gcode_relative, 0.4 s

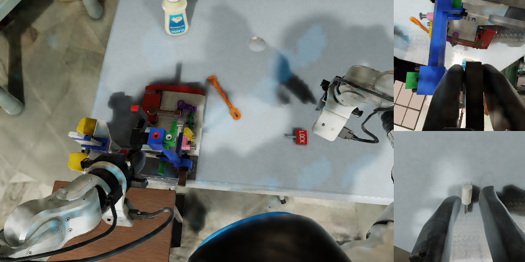R 293 -346 38, 16 -19 -97, 74 67 -1, 26. L 287 86 152, 53 -44 -73, 42 88 -22, 12. Camera 111 33 661, 33 -11 -94, -32 -95 0

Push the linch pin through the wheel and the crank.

T1 G91 G1 X2.1 Y-2.5 Z-10.7 A0.0 B0.0 C0.0 S25.0
T2 G91 G1 X0.0 Y0.0 Z0.0 A0.0 B0.0 C0.0 S0.0
